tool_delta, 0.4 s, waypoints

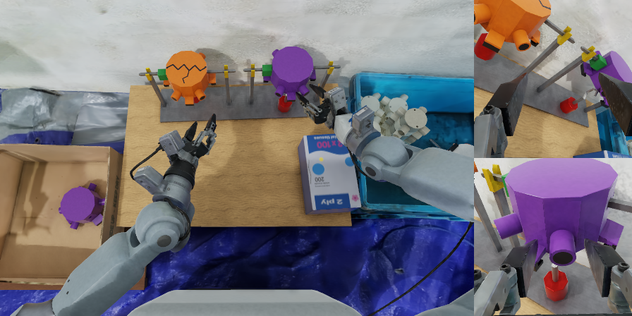R 176 833 440, -49 39 78, 85 1 53, 45. L -93 766 323, 24 34 91, 76 -64 5, 65. Camera 1184, -2 96 28, 100 2 0

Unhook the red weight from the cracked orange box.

R501502450500500500501 L459460599528525547501
